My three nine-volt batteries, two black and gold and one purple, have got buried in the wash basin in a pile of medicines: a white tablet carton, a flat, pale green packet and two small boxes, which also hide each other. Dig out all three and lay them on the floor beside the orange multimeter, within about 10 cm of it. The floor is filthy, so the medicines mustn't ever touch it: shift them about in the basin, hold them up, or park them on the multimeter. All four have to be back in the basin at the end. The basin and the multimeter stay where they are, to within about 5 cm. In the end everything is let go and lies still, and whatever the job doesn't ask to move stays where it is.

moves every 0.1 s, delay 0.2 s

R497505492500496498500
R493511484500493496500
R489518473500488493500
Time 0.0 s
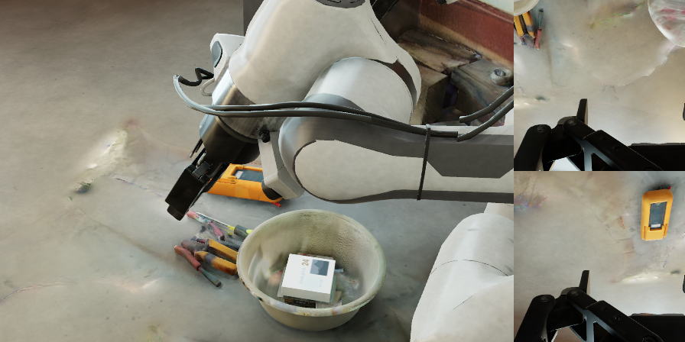C535 R552629550458587524452501412088e675585463 L476628410458587525453503412088e614587349

R487522466500484491500
R486524462500482489500
R486525461500481489500
R486525461500480489500
R486525461500480489500
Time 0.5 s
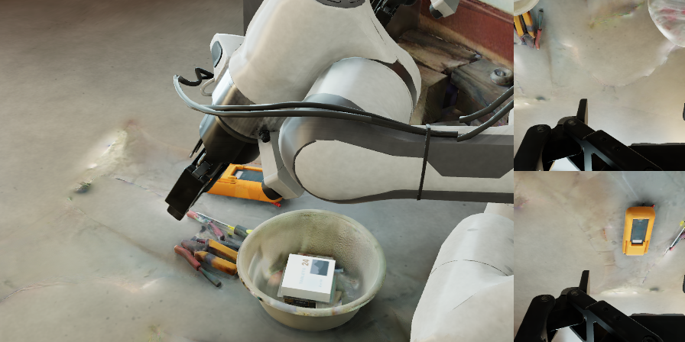C535 R548636540461590518465504406088e676583467 L476628410458587525453503412088e614587349

R486525461499480488500
R486525461499480488500
R485524461499481488500
R485524461499481489500
R484522461498481489500
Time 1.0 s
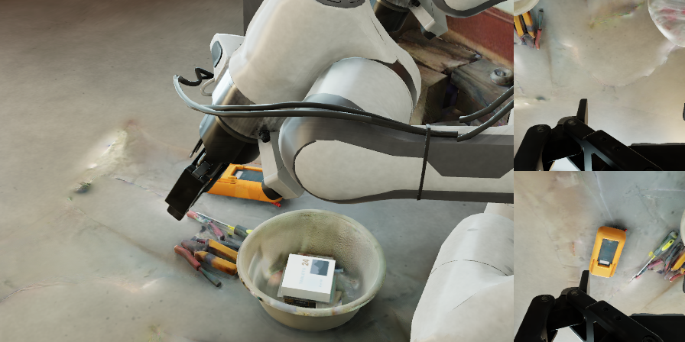C535 R542646524471595510491508401088e673578477 L476628410458587525453503412088e614587349

R483521461498480489500
R481520462498480489500
R480520462499480489500
R479521462499480488500
R478521462498479488500
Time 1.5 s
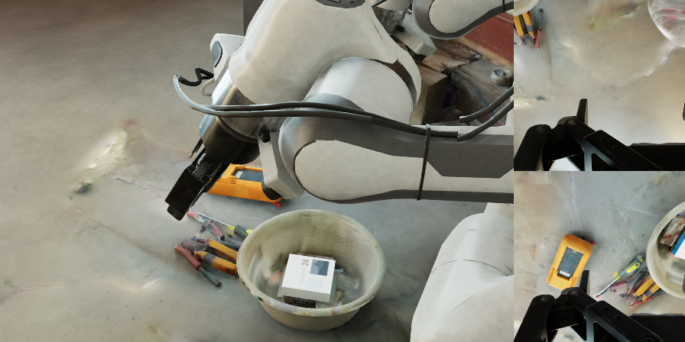C535 R538655511481598505512507401088e666571484 L476628410458587525453503412088e614587349

R478522462498479488500
R477523462498478487500
R477525462498480490500
R477526462498483492500
R477527463498485495500
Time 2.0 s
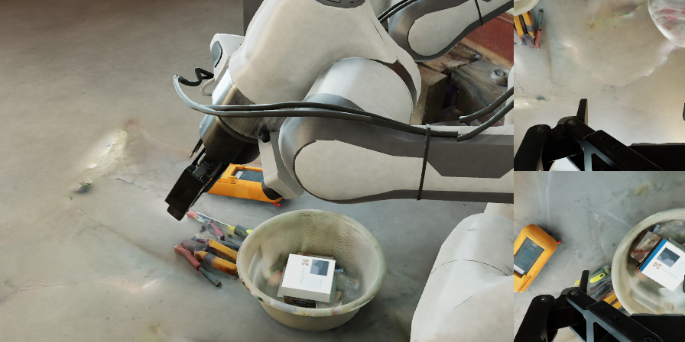C535 R532666496496600502539503408088e650563489 L476628410458587525453503412088e614587349

R477527465498486498500
R478526469498487500500
R480523473498489500500
R483519477498491501500
R485512483498493501500
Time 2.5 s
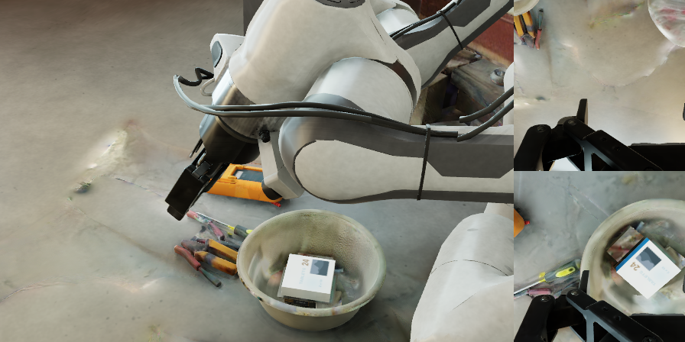C535 R527677484501600501553501415088e635560491 L476628410458587525453503412088e614587349

R486509486498494501500
R487507488498494501500
R488506488498495501500
R489506488498495501500
R489505489498496502500
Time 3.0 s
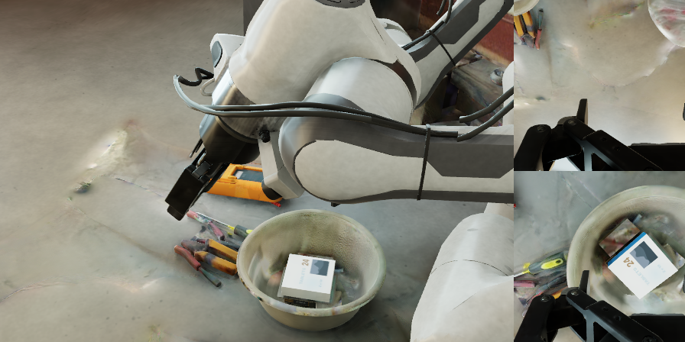C535 R525682480501600501558500419088e628559490 L476628410458587525453503412088e614587349

R489505489498496502500
R490504490498496502500
R491504491499496501500
R491502492499497501500
R491500494499497501500
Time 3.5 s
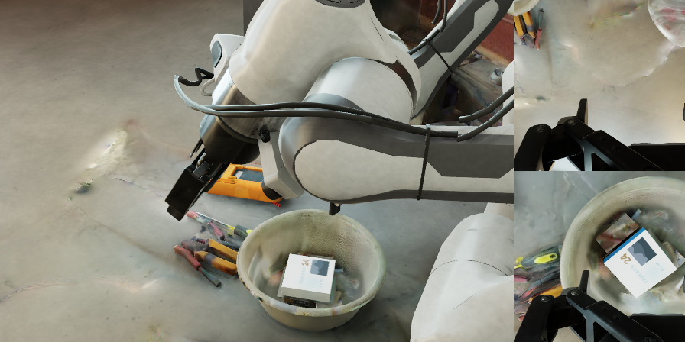C535 R524684478501600501560500420088e625559490 L476628410458587525453503412088e614587349

R491498496498498502500
R492498497498498502500
R493498497498498502500
R493498497
R494498497
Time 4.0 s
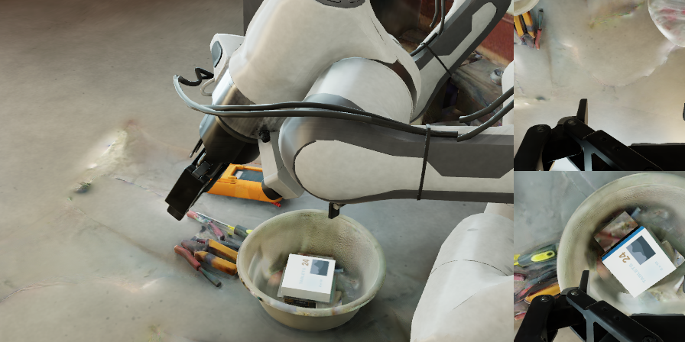C535 R523685476501600501562500421088e624559490 L476628410458587525453503412088e614587349

R496499498
R498499499
hold
hold
hold
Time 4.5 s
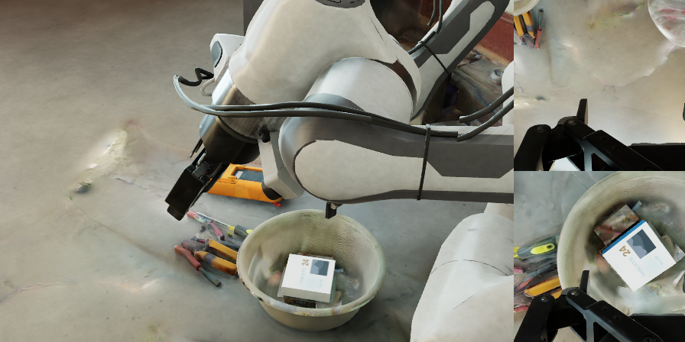C535 R522684476500600499563500422088e623559490 L476628410458587525453503412088e614587349

hold
R499505498502506500500
R498510494504512501500
R497517490506519501500
R497521487508524502500
R497524488510526502500
R496524488511527502500
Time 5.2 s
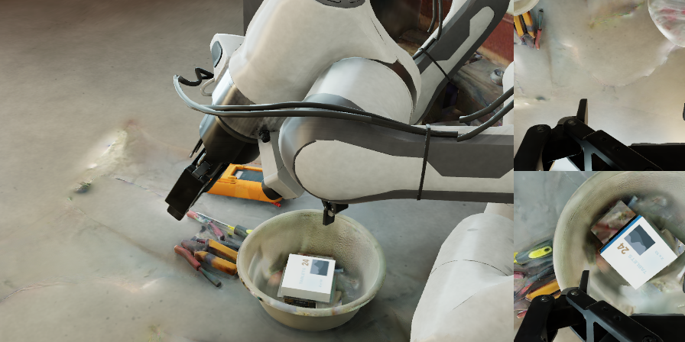C535 R521687473499600501554501416088e621559489 L476628410458587525453503412088e614587349

R494524489511528502500
R493523489511528503500
R492523489510529503500
R492524489510529503500
R492524491510528503500
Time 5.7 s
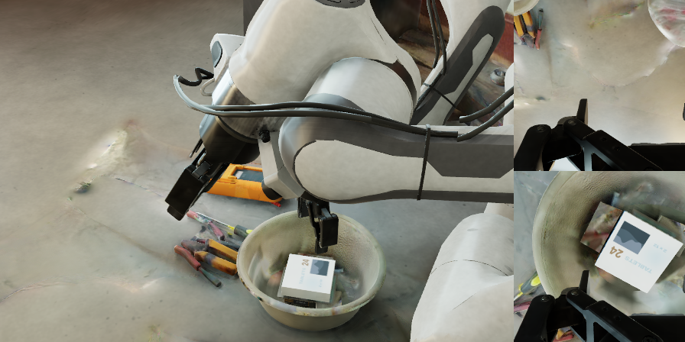C535 R521695467500599512524511404088e612560487 L476628410458587525453503412088e614587349

R493524493511528503500
R495526495510523502500
R496527497509519501500
R498530499508514500500
R500533501507511499500
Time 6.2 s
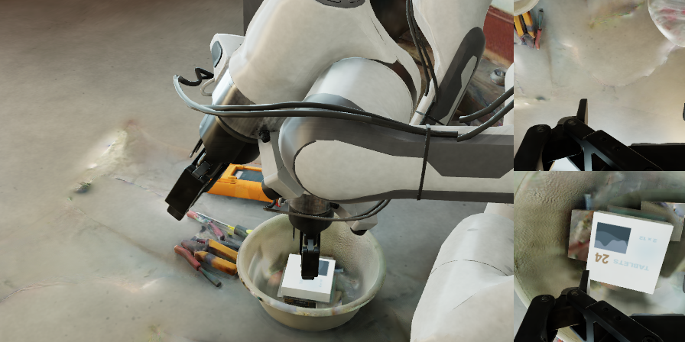C535 R520705461502598519491519402088e599563486 L476628410458587525453503412088e614587349

R501532504506508499500
R501531506506507500500
R501522511505505501500
R502514515504503502500
R502506520504502503500
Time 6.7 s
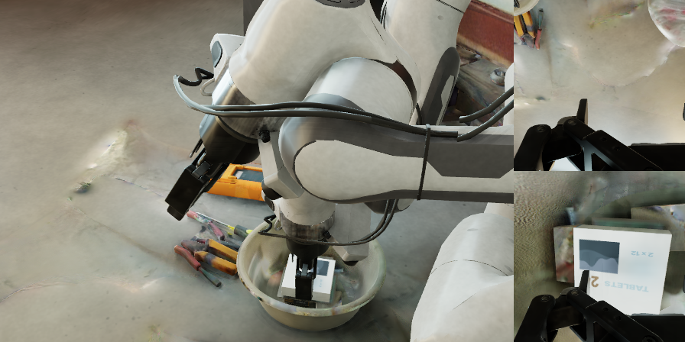C535 R521716461507597522482523404088e589567486 L476628410458587525453503412088e614587349

R503501523504501503500
R506499526504501503500
R508498527503500503500
R509496528503500503500
R509493528503499503500
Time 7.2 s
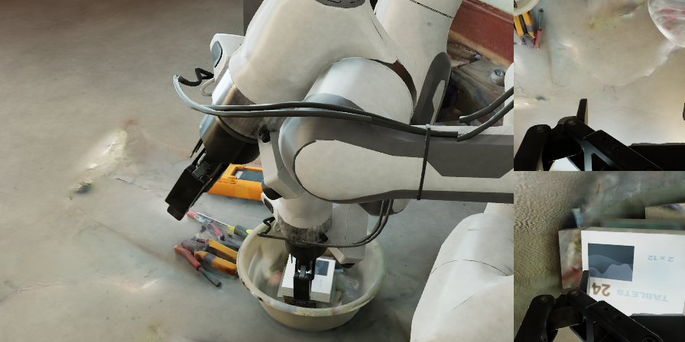C535 R521719466508597522480524405088e586568487 L476628410458587525453503412088e614587349

R509490527504499503500
R509488526504498502500
R509487524503498502500
R509487522503498502500
R508489520503498502500
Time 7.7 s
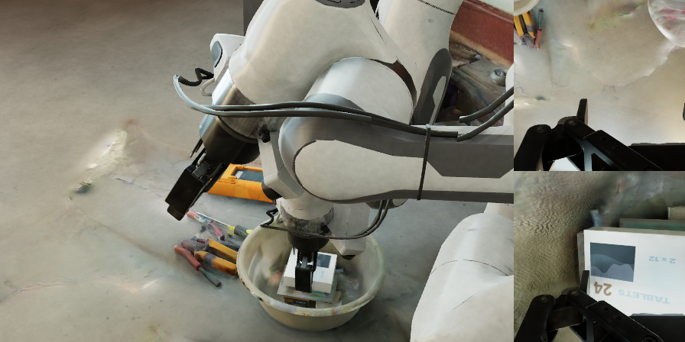C535 R522718471508597523479524405088e588567488 L476628410458587525453503412088e614587349

R508490516503498502500
R507492513502498502500
R507493511502499502500
R506494511502499502500
R506496508502499502500
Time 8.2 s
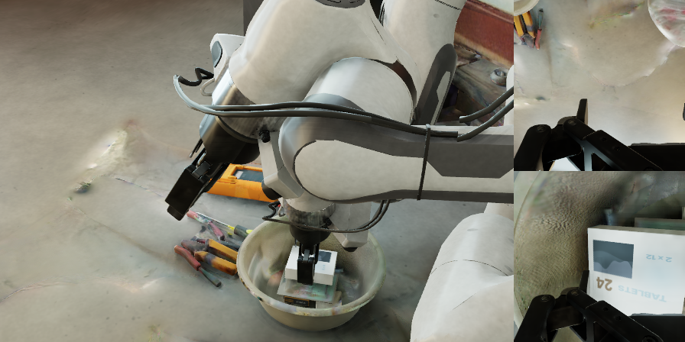C535 R523717473507597523479524405088e590566489 L476628410458587525453503412088e614587349

R505499506502499502500
R504499506502499502500
R503500505503499501500
R502500504503499501500
R502500504503499501500
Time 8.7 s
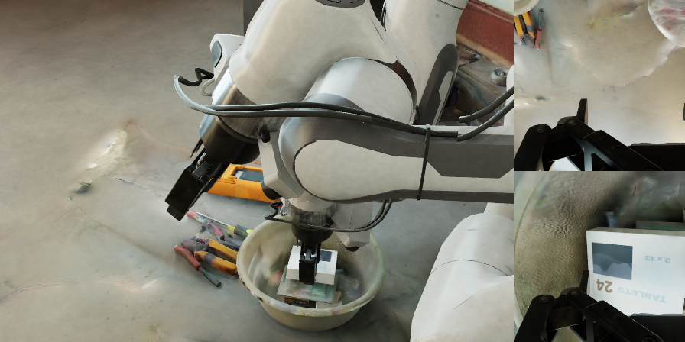C535 R524717473507597523479524405088e591566489 L476628410458587525453503412088e614587349

R502500504503499501500
R502500504503499501500
R502500504
R502500503
R502500503
R502499502
R501499501
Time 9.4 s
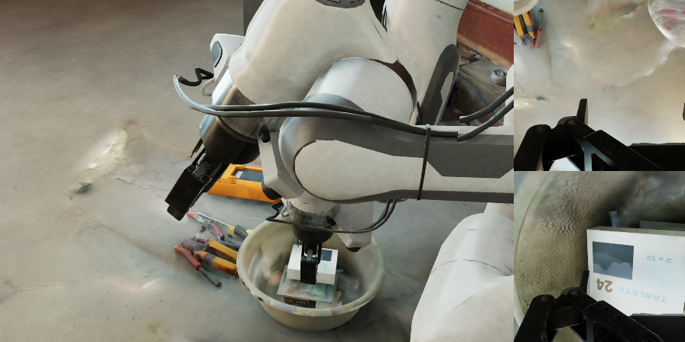C535 R524717474506597525481525405088e591566489 L476628410458587525453503412088e614587349

R500498501
R500498501
R500498501
R500498501
R500498501
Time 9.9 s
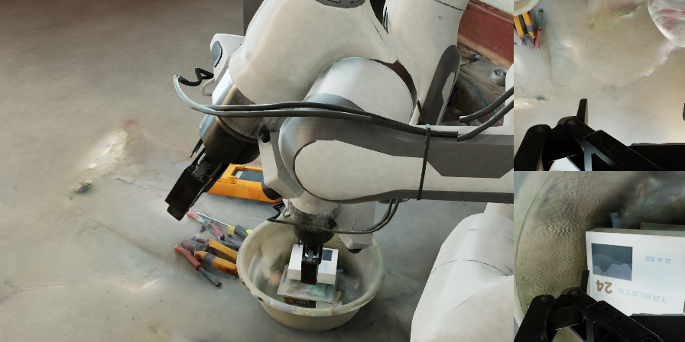C535 R524718474506597525480526406088e591566488 L476628410458587525453503412088e614587349

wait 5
R500502500499500500500
R500503499
R499505498
R498506498498500501500
R498506498
R498506497
R497506497
R497505496
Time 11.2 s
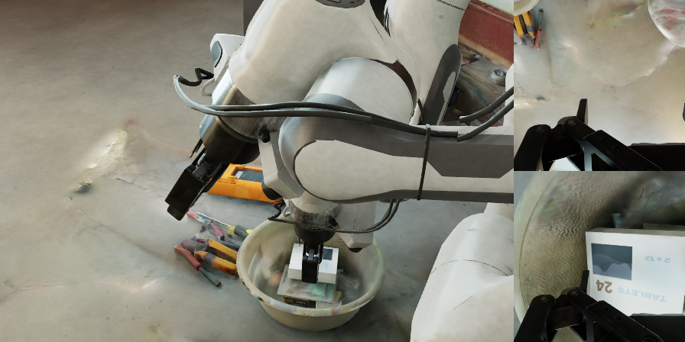C535 R525717475506596526480526406088e591566489 L476628410458587525453503412088e614587349

R497505499
R498505502
R498504504499500500500
R499503506
R499503505
R500503504
R500499504504500499500
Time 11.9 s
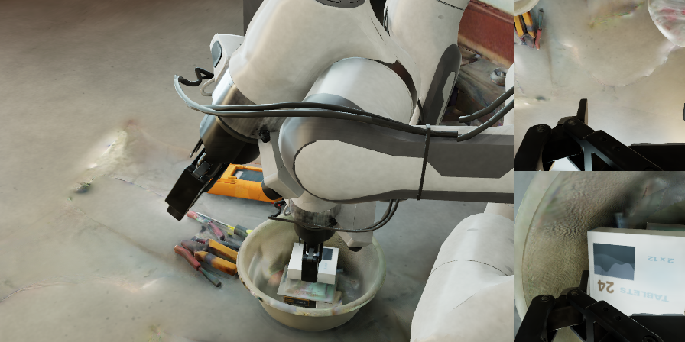C535 R525718476506596526479526406088e591566489 L476628410458587525453503412088e614587349

R500496504508500498500
R500492504512500497500
R499489503514500497500
R498488502515500497500
R497488501515500496500
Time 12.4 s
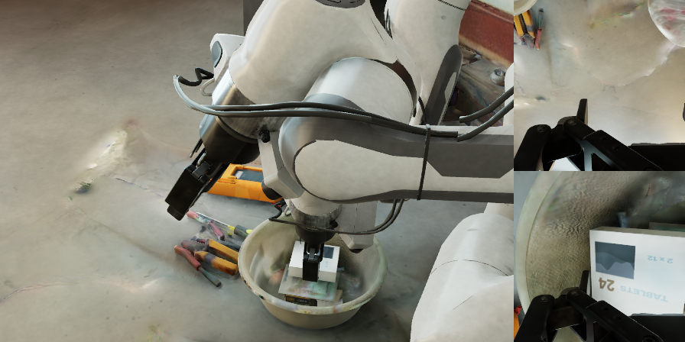C535 R525716477507595532480533408088e591566488 L476628410458587525453503412088e614587349

R497489501515500496500
R497491500515501496500
R497493499514501496500
R496494498514501495500
R496494499514501495500
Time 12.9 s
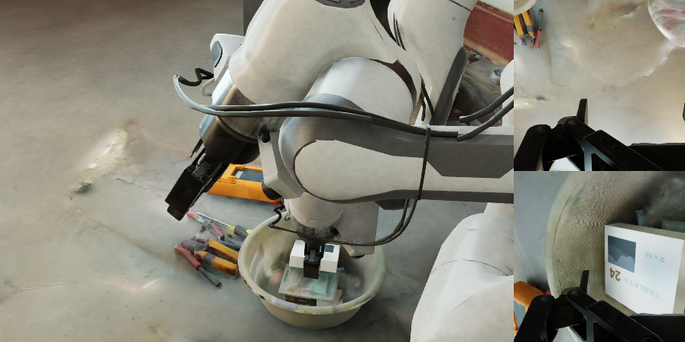C535 R526710478509587549481550415088e591566485 L476628410458587525453503412088e614587349

R496493499514501495500
R496493498514500495500
R496492498513500495500
R497493499510500496500
R497494500507501497500
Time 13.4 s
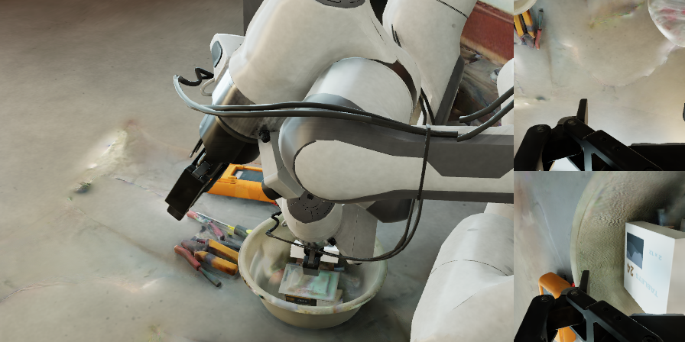C535 R526705480512575565483566427088e588568482 L476628410458587525453503412088e614587349

R497496500504501497500
R497497500502500497500
R498500498
R498501497
R498502497
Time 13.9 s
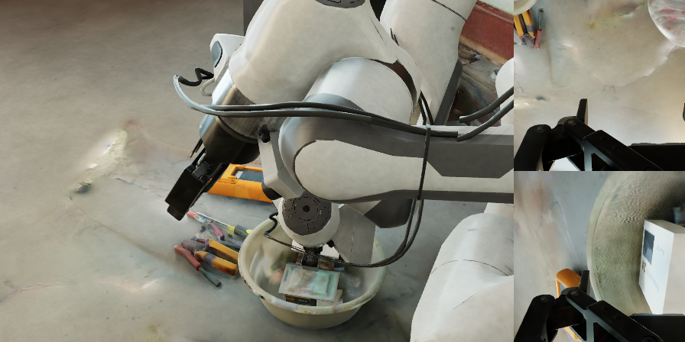C535 R526702481514571569484570431088e587569481 L476628410458587525453503412088e614587349

R498502496
R498502496
R498502496
R498503496
R499503498
R499503499
hold
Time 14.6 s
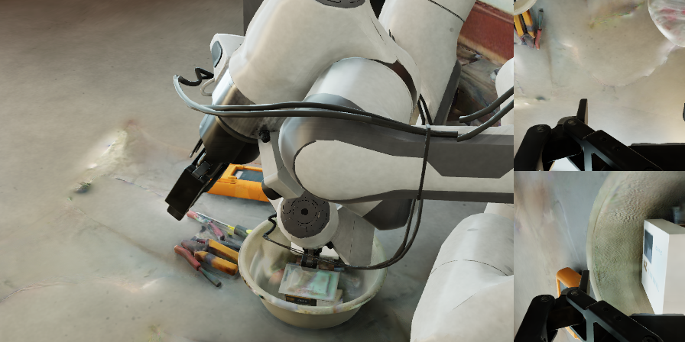C535 R525702481514571569485571431088e586569480 L476628410458587525453503412088e614587349

hold
hold
hold
hold
R501499500
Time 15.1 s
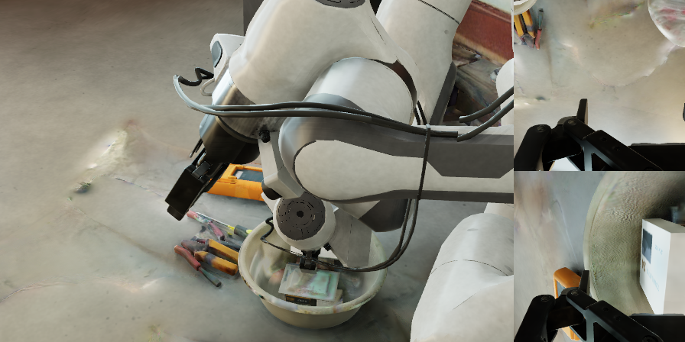C535 R525703481515571569486571431088e585570481 L476628410458587525453503412088e614587349

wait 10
R502496506
R503494512
R505493518498500501500
R507493523496500501500
R507495525493500502500
R507498524491499503500
R507501522490499503500
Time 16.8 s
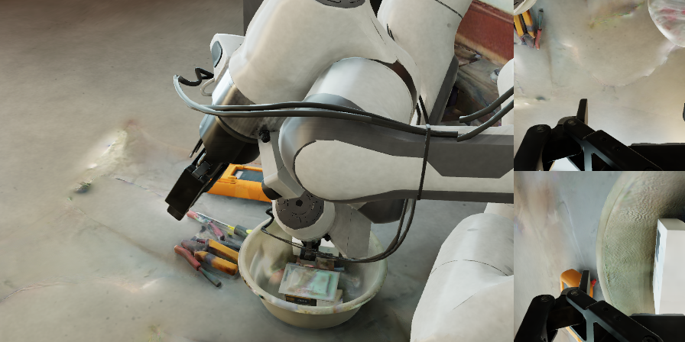C535 R526701485516571569485571431088e588568482 L476628410458587525453503412088e614587349

R508502520489499503500
R507504517489499503500
R507505515490499503500
R507506513490499502500
R506507511490499502500
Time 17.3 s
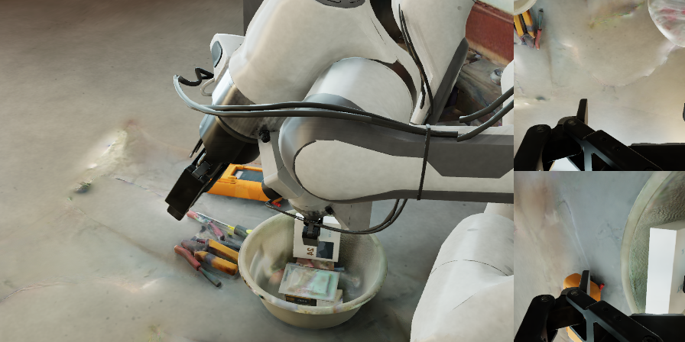C535 R527700495514577562483563425088e596564486 L476628410458587525453503412088e614587349

R505506507492499502500
R504505505493500502500
R504504502495500501500
R503504501496500501500
R503504500496500501500
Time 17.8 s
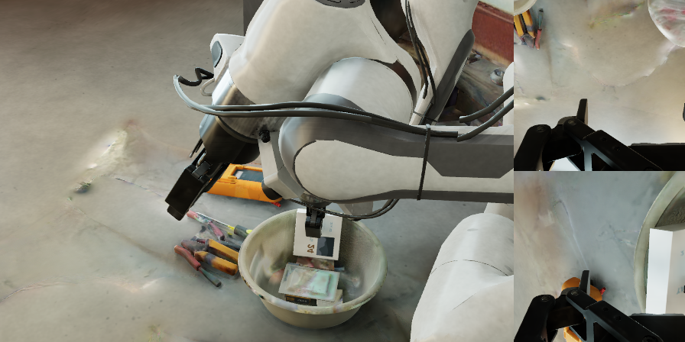C535 R528701498512581558483559421088e599563488 L476628410458587525453503412088e614587349

R503504500496500501500
R500503489496500501500
R498502477495500501500
R495502464493500501500
R491501452491499502500
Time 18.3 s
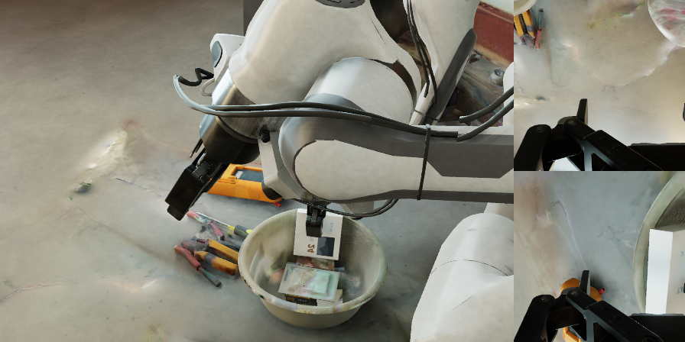C535 R528701497512582556482557420088e600562488 L476628410458587525453503412088e614587349

R487500445490499502500
R485503443488499503500
R485507445485499503500
R486511449485499503500
R490510465489500502500
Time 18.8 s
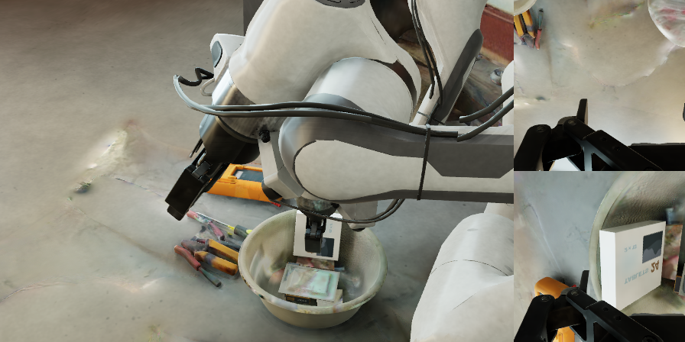C535 R526701481510588546481547414088e601562486 L476628410458587525453503412088e614587349

R491515472485500502500
R492519475480500503500
R495518481483500503500
R497519489484501503500
R498518491485501503500
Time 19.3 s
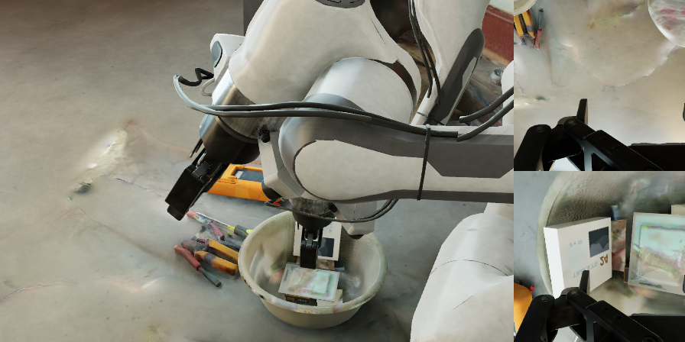C535 R523704471506595530479531407088e601562486 L476628410458587525453503412088e614587349

R499518490485501503500
R499516491487500503500
R499515492488500502500
R499514492489500502500
R498514492489500502500
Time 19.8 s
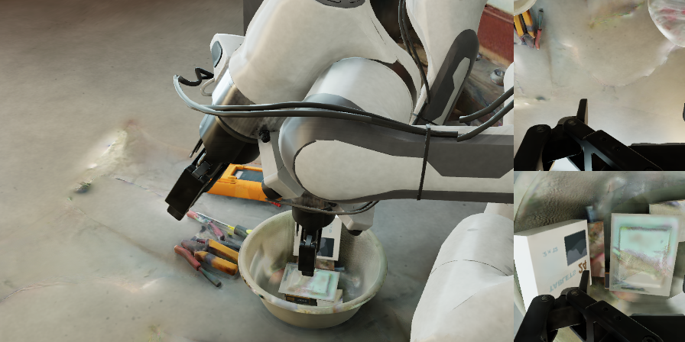C535 R522708468503599514478514403088e600562487 L476628410458587525453503412088e614587349

R498514493491500502500
R499513494493500501500
R499511495494501501500
R499509495496501501500
R499508495497500500500
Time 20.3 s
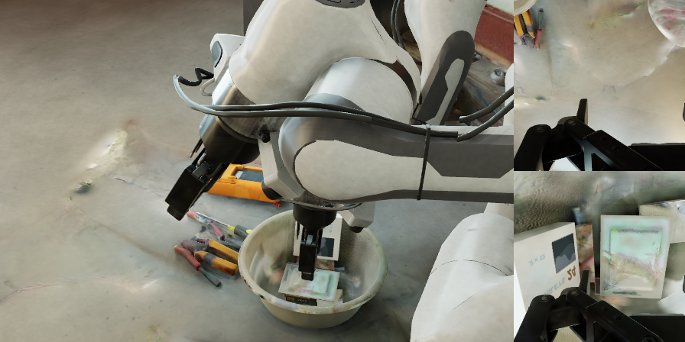C535 R522711467501600503477503403088e600562488 L476628410458587525453503412088e614587349

R499507496
R499507495
R499507496
R499505497
R499503498
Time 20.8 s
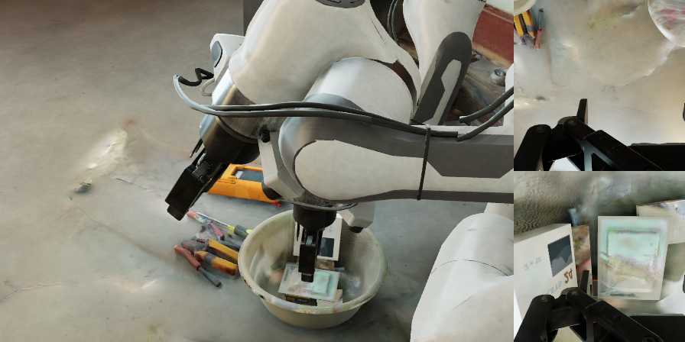C535 R522712466500600501477501403088e599563488 L476628410458587525453503412088e614587349

hold
R498499499
R498498499
R498498499
R499498500
hold
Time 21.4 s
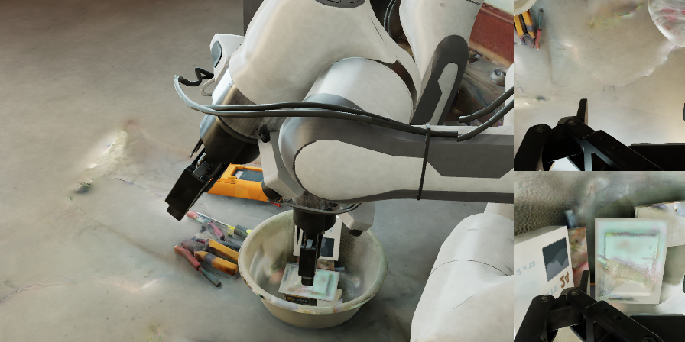C535 R522713465500600500477500403088e597563488 L476628410458587525453503412088e614587349

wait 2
R501503500502501508500
R500506501504501515500
R502509502506501522500
R507512501505502524500
R509513499504502522500
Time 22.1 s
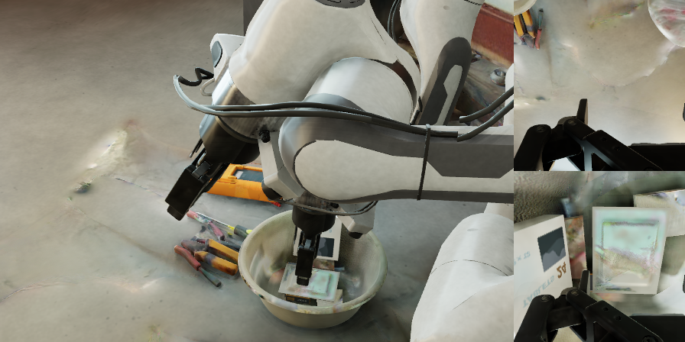C535 R519713466492600503478501402088e597563488 L476628410458587525453503412088e614587349

R509515497502502521500
R509515497500502516500e483507498
R507515497499502512500e483507497
R504512497498502508500
R501510497498502504500
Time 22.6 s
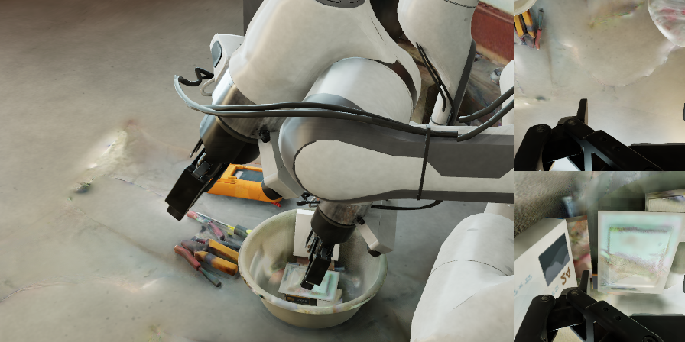C535 R521716467472596509478503403088e595564489 L476628410458587525453503412088e614587349

R499506496498501502500
R499503495
R500505496
R500507497
R500510498
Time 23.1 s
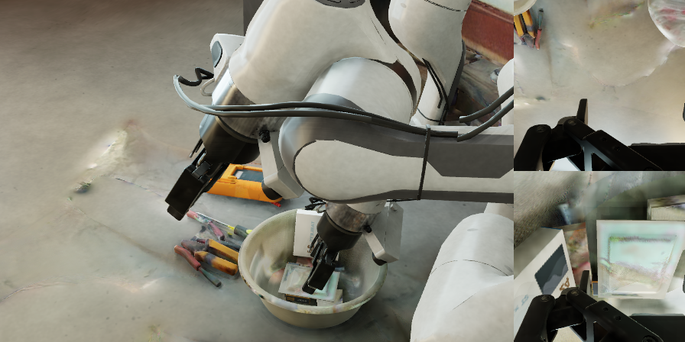C535 R521718466467594510476502403088e592565489 L476628410458587525453503412088e614587349

R500512498
R500512499
R500511498
R500510498
R500507498
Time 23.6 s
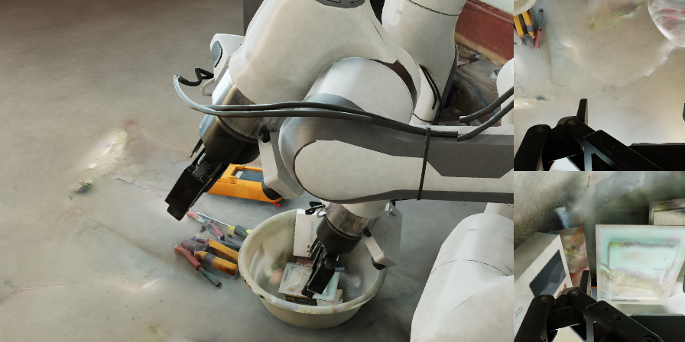C535 R521721467467594510476502403088e589567488 L476628410458587525453503412088e614587349

R501504498
R501502498
R501501498
R501501498498500500481
R502501498498500500481
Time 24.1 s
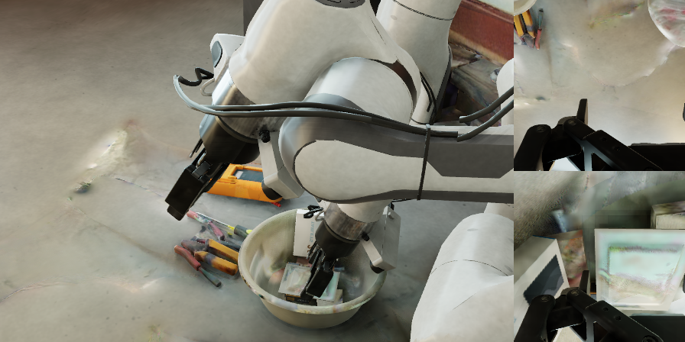C535 R521723467467594509476501403088e587568488 L476628410458587525453503412088e614587349

R501501499499500500483
R501501500500500500491
R501502500500500499492
R501502501500500499492
R501502501
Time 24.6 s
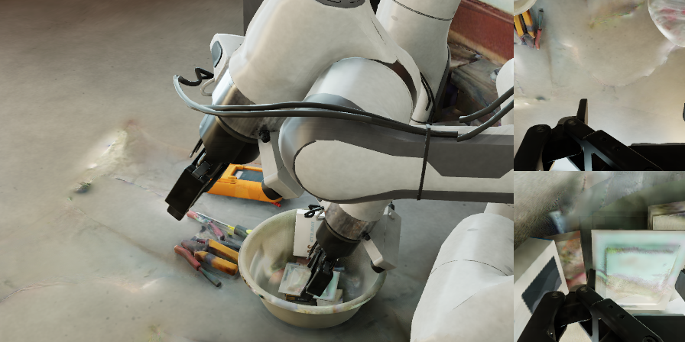C535 R521723466466594508476500403076e587568488 L476628410458587525453503412088e614587349

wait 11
R502491500
R502481500
R503475500503495496490
R504471500506489493490
R506467500508483490490
R508466501510479488490
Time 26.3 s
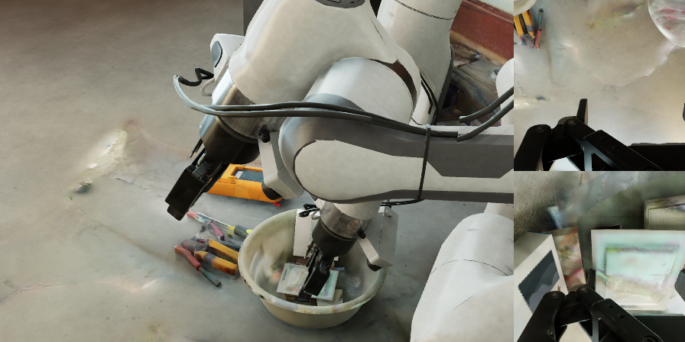C535 R520721466470595508477501403076e588567488 L476628410458587525453503412088e614587349

R512468505513477486490
R514469509514476485490
R516474510514476484490
R515478510513478485490
R512482509512480486490
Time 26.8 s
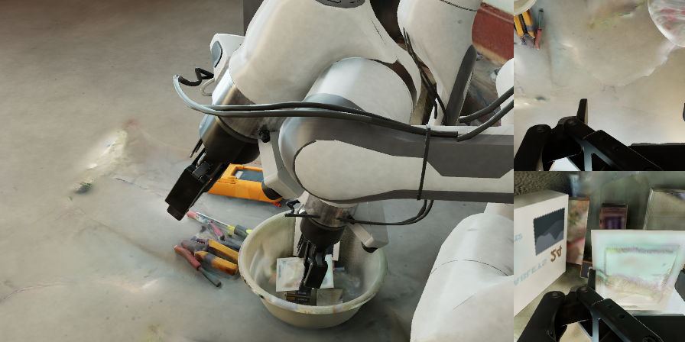C535 R519715465482598511500511401076e595564487 L476628410458587525453503412088e614587349

R509485507511481486490
R508485506512481485490
R507486505512480484490
R507487503512479484490
R507488503512479483490
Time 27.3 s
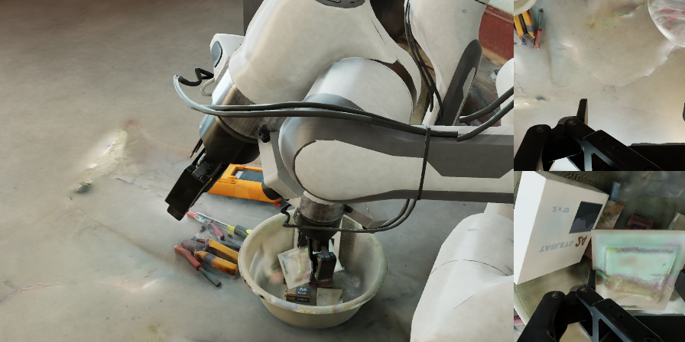C535 R521711468495598521527522406076e598563486 L476628410458587525453503412088e614587349

R507489503512479483490
R506490503512480482490
R505490503512480482490
R505489504512480483490
R504489505512479483490
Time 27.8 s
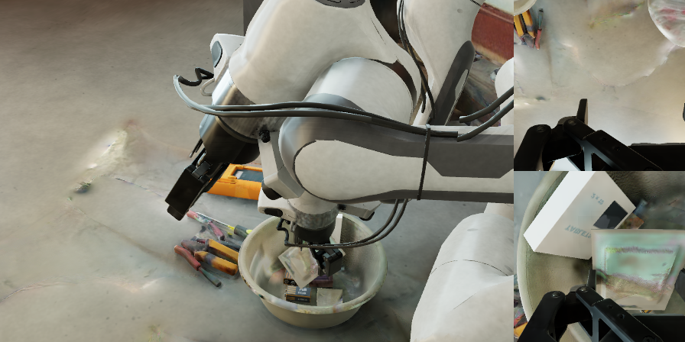C535 R522709470506594534555525420076e595564484 L476628410458587525453503412088e614587349

R503489507513479483490
R502488508513478484490
R501488508513478484490
R501488512514478484490
R501488515514478485490
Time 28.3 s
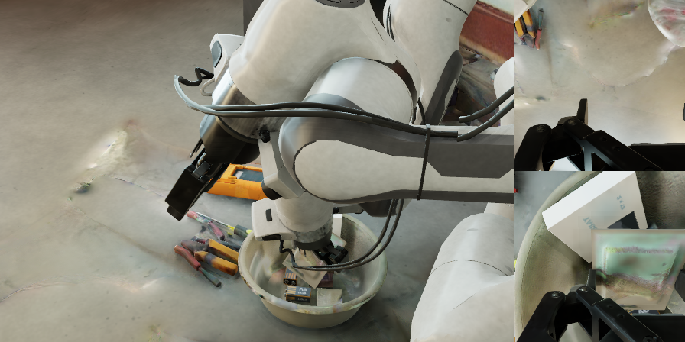C535 R524709472515587547577519439076e589567482 L476628410458587525453503412088e614587349

R501489518514478485490
R502490520513479486490
R501490519512481487490
R501490518512482488490
R500490515511484490490
